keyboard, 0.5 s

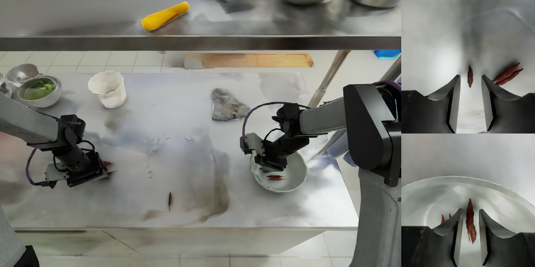R 211 679 343, -45 89 3, 8 1 100, 21. L -331 685 323, 0 100 0, -42 0 91, 28. Camera 700, -1 82 58, 100 1 0

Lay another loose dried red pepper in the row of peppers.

R> a1 s1 k1 x15 L> x23
